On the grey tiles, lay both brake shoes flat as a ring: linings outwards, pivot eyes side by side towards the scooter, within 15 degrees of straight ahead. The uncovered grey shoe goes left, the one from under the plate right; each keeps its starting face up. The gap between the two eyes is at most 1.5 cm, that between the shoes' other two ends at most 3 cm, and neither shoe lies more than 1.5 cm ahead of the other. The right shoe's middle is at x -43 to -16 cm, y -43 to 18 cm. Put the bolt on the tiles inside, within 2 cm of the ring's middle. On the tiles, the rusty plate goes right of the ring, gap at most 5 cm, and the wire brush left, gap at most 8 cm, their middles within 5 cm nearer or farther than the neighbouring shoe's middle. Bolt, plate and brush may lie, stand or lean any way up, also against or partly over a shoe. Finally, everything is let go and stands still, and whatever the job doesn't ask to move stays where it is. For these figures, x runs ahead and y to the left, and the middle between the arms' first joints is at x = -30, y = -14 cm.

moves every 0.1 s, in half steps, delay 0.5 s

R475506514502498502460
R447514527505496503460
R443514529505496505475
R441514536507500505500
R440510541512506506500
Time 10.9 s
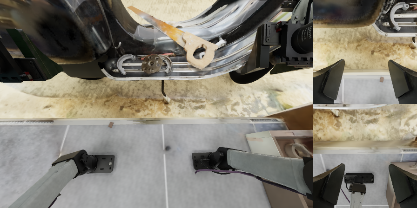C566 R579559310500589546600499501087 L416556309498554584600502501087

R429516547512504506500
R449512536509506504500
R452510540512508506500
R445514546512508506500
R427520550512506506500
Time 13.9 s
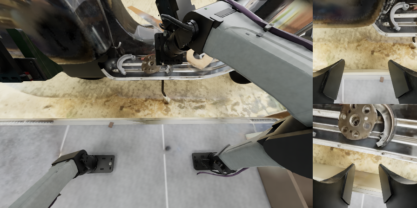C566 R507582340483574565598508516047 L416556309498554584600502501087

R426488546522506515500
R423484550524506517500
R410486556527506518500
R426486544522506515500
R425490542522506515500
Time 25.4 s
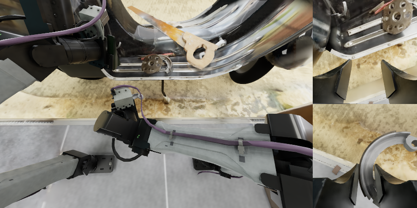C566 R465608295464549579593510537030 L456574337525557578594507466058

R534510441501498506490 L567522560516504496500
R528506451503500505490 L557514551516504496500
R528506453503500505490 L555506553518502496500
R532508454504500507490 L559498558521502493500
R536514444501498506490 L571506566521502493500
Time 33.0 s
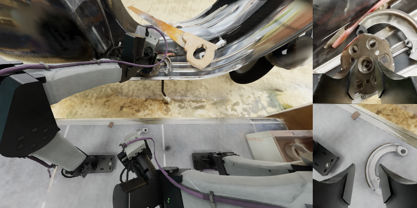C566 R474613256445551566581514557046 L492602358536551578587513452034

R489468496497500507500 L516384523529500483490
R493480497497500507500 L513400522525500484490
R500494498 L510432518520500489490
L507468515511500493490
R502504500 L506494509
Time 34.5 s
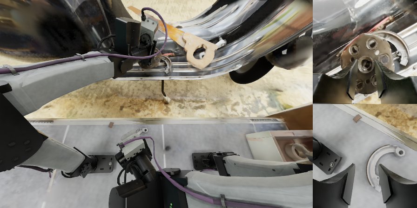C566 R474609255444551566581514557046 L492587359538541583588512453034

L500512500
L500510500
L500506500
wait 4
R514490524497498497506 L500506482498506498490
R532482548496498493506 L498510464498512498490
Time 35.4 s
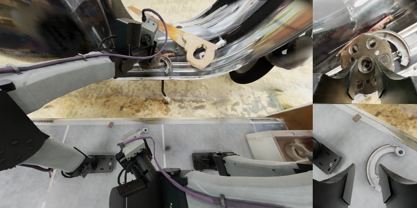C566 R474609255445551566581514557046 L493588360538541583588512453034

R535478554496498491500 L496512458496512499490
R542476558497494486500 L493510444496516499490
R547484555497490480500 L492492438499518496490
R557488561497488476500 L493482432501520496490
R547494543499488478500 L496474448505518495490
R546494539497486478500 L497480449505518495490
R548494540495484479500 L495488444503520495490
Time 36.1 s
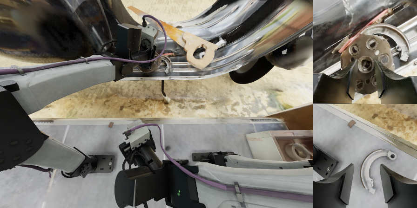C566 R477605262445552565582518554051 L493592357540544580586511451034

R556486555496486481500 L491496432499522496490
R542484542497486486500 L492492446502518498490
R537480537497482486500 L492488446501518496490
R536480541495482487500 L491492443501520496490
R544472556495484487500 L489500433499522496490
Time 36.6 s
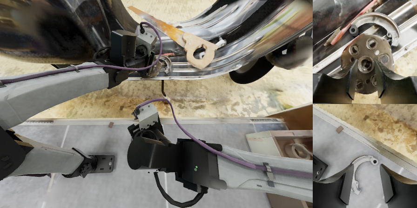C566 R486601274449558563583514554051 L492593348548545575582508443034

R528464541498484492500 L489496445502518498490
R522456540499480496500 L491496445501518496490
R525456546499480496500 L492498440501518496490
R534454560499482494500 L492504430499520496490
R523458546501482496500 L493500444501518496490
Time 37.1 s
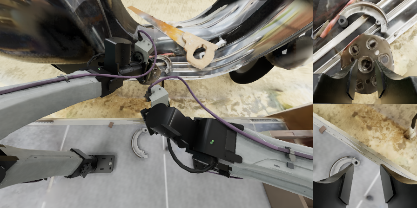C566 R497600285453564561584510554051 L491595339555546569576506435034

R516462543499478496500 L501502440501518496490
R518470551496478493500 L503506434501520496490
R526470568496482493500 L506512421500522498490
R516476552499482494500 L505506433500520498490
R509478549498480492500 L518508428500522498490
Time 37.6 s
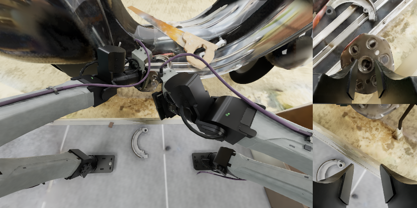C566 R506596297455568559584508554051 L490597330562546563570503429034

R509476557498480492500 L523514421498522498490
R514472579498482492500 L528524407496524501490
R510476561499484494500 L519518424496520499490
R501480559498482492500 L524518427496518501490
R494480563498480492500 L530522423497518503490
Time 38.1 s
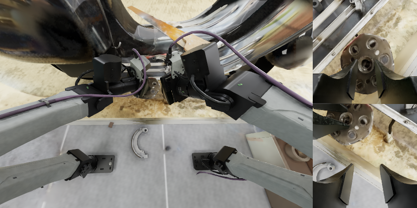C566 R513591308456570556582507557051 L491598322567546558565502424034

R494478581500482492500 L541528411495520503490
R498486562500486492500 L525524429495514503490
R492490555500486492500 L523524439495508505490
R486490557500486490500 L527524440495508507490
R482486574502486489500 L537532428496510509490
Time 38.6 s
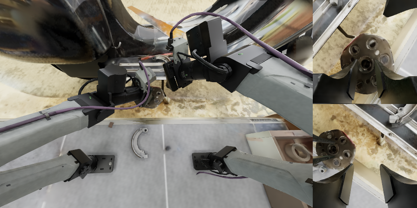C566 R516588321457573553580504560051 L496602310573548549556501417034

R487492560500488492500 L525532441494508508490
R488502556500490492500 L525540447494504510490
R488506556498490490500 L529546446492502512490
R484506571500490490500 L539548438493504514490
R489508558500492492500 L529536448494504512490
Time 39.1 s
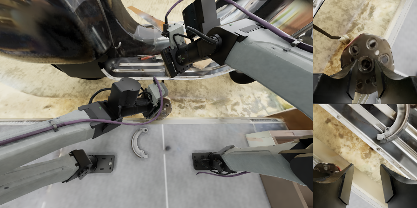C566 R514585334458575552578500563051 L506605297577551539545502410034

R495518557498494492500 L531524456496502509490
R499522560498494492500 L540516460498502509490
R497524577498494492500 L550520451498504509490
R499526560498494492500 L537520457498504509490
R504534552495494495500 L526522459496502509490
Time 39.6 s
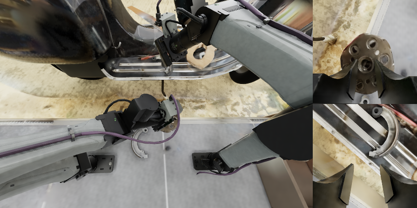C566 R511584346459575552576496565051 L515612284577557530536501407034

R508536543493494497500 L523520466498500509490
R507534550496494499500 L523518468498500509490
R506536544496492499500 L521520464498500509490
R502532534494492499500 L512518473498500509490
R497524523494490501500 L501514485497496507490
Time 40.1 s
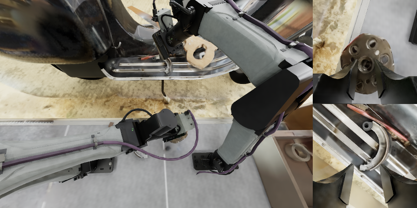C566 R509587357461576551575494566051 L525616274576561524529502404034

R498522519496490501500 L499514488497496507490
R502522516497492503500 L499514488497498507490
R503524520497492503500 L500516484497498507490
R501528522495492503500 L502514483497500507490
R500530525494492501500 L502512483497498507490
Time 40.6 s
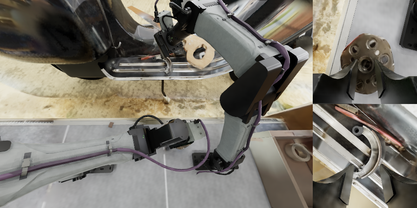C566 R511591365462578551576495565051 L531618268575563522526502403034

R500528525494492501500 L503512485499498506490
R500524516496492501500 L497512488500498508490
R498520511496492501500 L492512492498498509490
R499518506496492501500 L489510496497496507490
R497518507496492501500 L487512497497496507490
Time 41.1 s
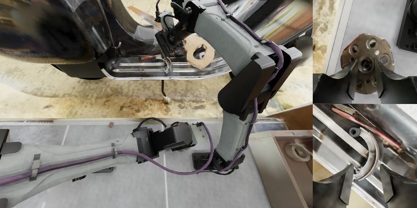C566 R512592367461578550576496565051 L533619266574563521525502403034

R497518507496492501500 L485514497498496509490
R497518507496494501500 L485514497498498509490
R499518504496494501500 L485514495498498509490
R498514502 L487514495498498509490
R498504500 L489510496499500506490
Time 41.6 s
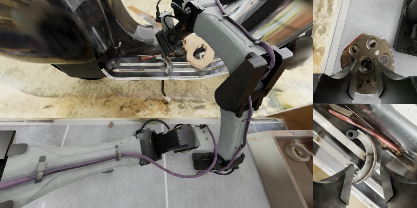C566 R512593369461578549576497565051 L535619264575563520524502403034

L493508497
R498496500 L496504499
hold
hold
hold
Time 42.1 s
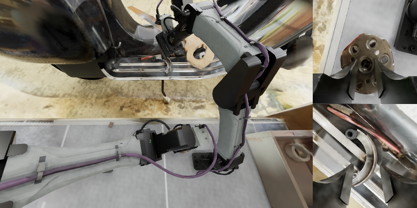C566 R512596369459579547574498567051 L534620264573565521526502403034

hold
R500516508500502498500
R500532516499502494500
R499546523499502494500 L498518500
R501554524498502492500 L498534500
R502548518501502494500 L498542500
R502536518505502495500 L498542500
R502524518507502496500 L502528502
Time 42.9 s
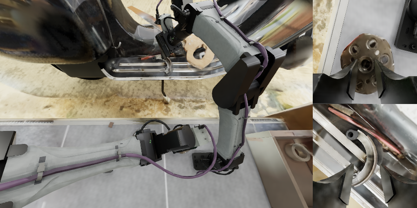C566 R512596370459579546573498568051 L533621264572566521526502403034

R504528516505504497500 L507516503502500491490
R503524514505504495500 L509508504502500491490
R505524511505504495500 L507508503502500491490
R505522511503504495500 L505508503501500494490
R504522509503504495500 L502508502
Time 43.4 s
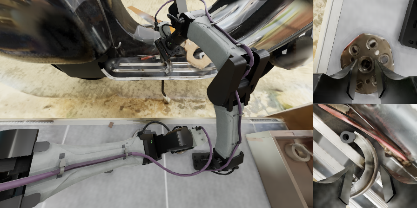C566 R511604371460581543573500568051 L531627263570569520526502403034

R504518509503504495500 L502506502
R506518509503504495500 L502506502
R506518507503504495500 L502506502
R506518507503504495500 L502506502
R506516507503504495500 L500504502
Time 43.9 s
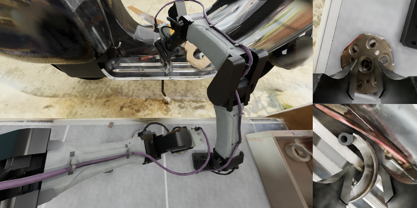C566 R511606372460580544573499568051 L532629264571568520526502403034

R503506505
R501500506502502498460 L500502500500500498518
R500502500500500498460 L500500500500500500518
R502502498500500498464 L500500500500500500517
R502502498498500498474 L496506499
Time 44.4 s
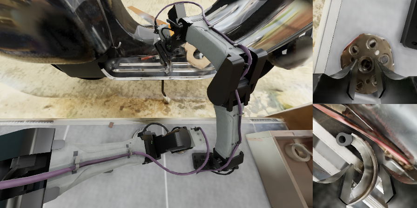C566 R511608372461581544573499568051 L532630264572567521526502403034

R502502498498500498474 L493506497
R502502498498500498474 L493506497
L493506497
R505490497 L494490499
R507478496 L494474499
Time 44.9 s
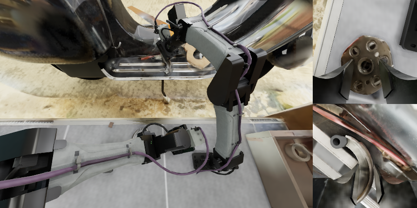C566 R511608373461580546574497567027 L533629264573565521526502403050

R508462492 L494450499
R509446486 L498422498
R507442484 L506402501
R503444487505498503490 L506406501
R502446491505498505490 L498428500
R501442494508498506490 L491448498
R499440496508498506490 L491458498
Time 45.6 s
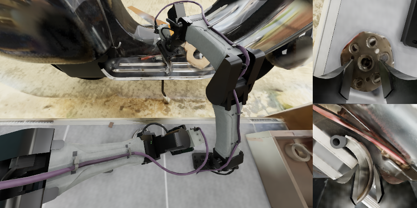C566 R513607373463582545574497567027 L532629264571567521526502403051

R498436498510498508490 L496456499
R498432498512498508490 L498452500
R498432498512498508490 L500448500
R498430498512498508490 L502444500
R497428497512498508490 L502444500
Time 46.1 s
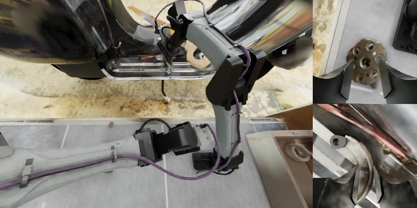C566 R514607371465584542574497567027 L533617264572566521526502403051

R498428498512498508490 L502448500
R496426499512498509490 L500456500
R496426501512498509490 L500462500
R494426501514498509490 L500462500
R495426503514498509490 L502462500
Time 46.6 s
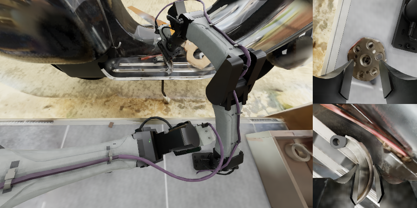C566 R514607370466584541574498567027 L533615264571567521526502403051

R495428503514498509490 L504466501
R495430503514498509490 L502478502
R496436501512498508490 L498496500
R496450499510498508490 L496506499
R496474499505498505490 L498504498
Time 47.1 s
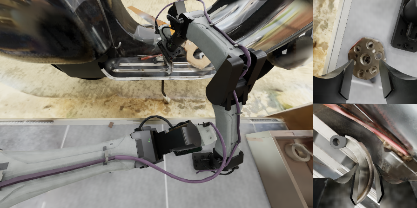C566 R514606370466585541574498567027 L532612264571567520526502403051

R496502499
R498520500
R498524500
R498524502
R498524502
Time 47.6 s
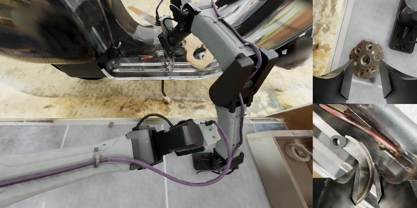C566 R514596370464580547575495566027 L533608264572566521526502403051

R500524502
R500524502
R500524502
R500522502
R498520502
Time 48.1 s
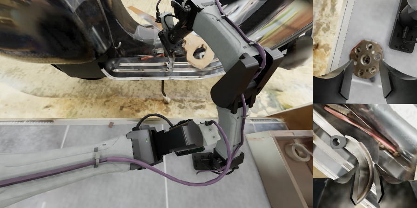C566 R514594370462579547574496567027 L533609264572566521526502403051

R498516502
R498514502
R498508502
hold
R498496502
R500496502
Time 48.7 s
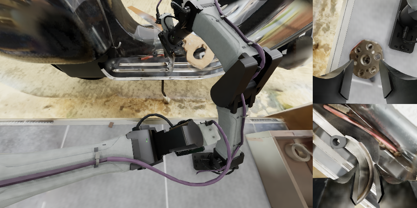C566 R514596370462580546574496567027 L533609264572566521526502403051

hold
hold
hold
hold
hold
